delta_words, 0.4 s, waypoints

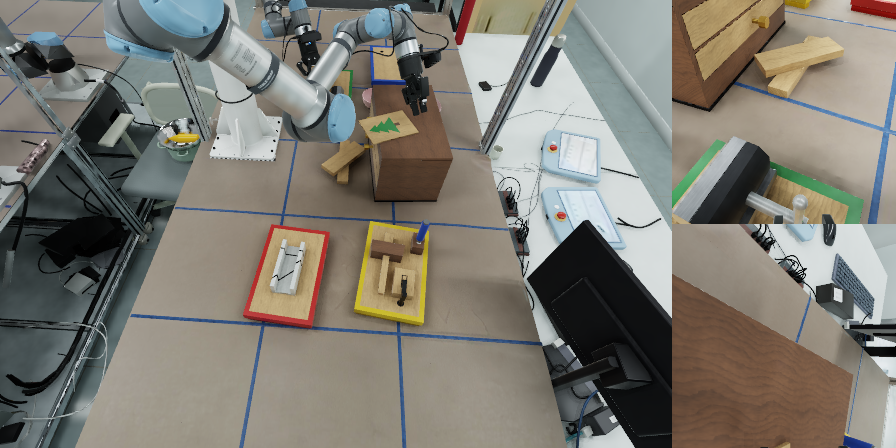R 291 728 973, 27 68 -68, 24 -73 -64, 50. L -74 879 1372, 25 71 -66, -93 0 -36, 30. Camera 1006, 1 82 57, 100 -1 0

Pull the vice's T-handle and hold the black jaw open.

R right 0 close 1 L right 11 down 27 near 27 tipaway 0 close 1
